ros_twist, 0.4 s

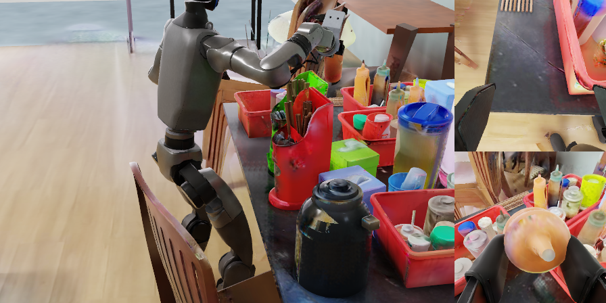R 329 -178 335, 71 62 -34, 63 -77 -9, 37. L 224 279 144, 73 -30 -61, -35 -94 5, 82. Camera -654 -1426 756, 42 80 -43, 89 -46 0

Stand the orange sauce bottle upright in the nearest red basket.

right_twist: {linear: {x: -0.040, y: 0.231, z: 0.023}, angular: {x: -0.46, y: -0.02, z: 0.95}}
right_gripper: {position: 0.000}
left_twist: {linear: {x: 0.000, y: 0.000, z: 0.000}, angular: {x: 0.00, y: 0.00, z: 0.00}}
left_gripper: {position: 0.082}
